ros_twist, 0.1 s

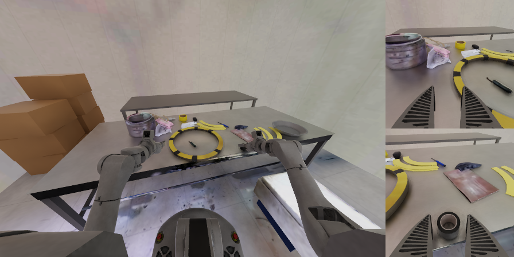R 557 -374 36, 80 0 -60, 0 -100 0, 76. L 477 248 129, 89 0 -46, 0 -100 0, 59. Base. Camera -120 23 580, 87 0 -50, 0 -100 -1

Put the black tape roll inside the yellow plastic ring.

right_twist: {linear: {x: 0.011, y: -0.001, z: -0.028}, angular: {x: 0.03, y: 0.02, z: -0.01}}
right_gripper: {position: 0.075}
left_twist: {linear: {x: 0.000, y: 0.000, z: 0.000}, angular: {x: 0.00, y: 0.00, z: 0.00}}
left_gripper: {position: 0.060}
cmd_vel: {linear: {x: 0.000, y: 0.000}, angular: {z: 0.00}}
